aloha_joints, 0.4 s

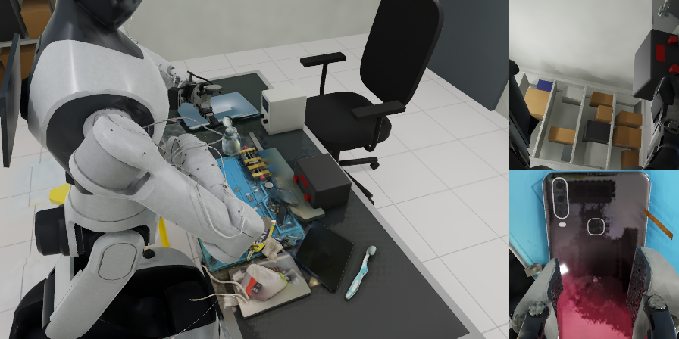R joints -34 -69 -9 -116 -44 38 67, 198 67 22, 16 34 -93, 88 -48 -3, 52. L joints 105 -15 -70 -109 107 31 50, 297 191 242, 34 -94 9, -17 -16 -97, 94. Camera 64 -855 909, 25 71 -66, 95 -33 0
[1.826, -0.264, -1.224, -1.906, 1.860, 0.541, 0.871, 0.79, -0.598, -1.196, -0.152, -2.026, -0.768, 0.665, 1.169, 0.43]

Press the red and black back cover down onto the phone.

[1.826, -0.264, -1.224, -1.906, 1.860, 0.541, 0.871, 0.79, -0.623, -1.014, 0.118, -2.035, -0.407, 0.374, 1.083, 0.73]
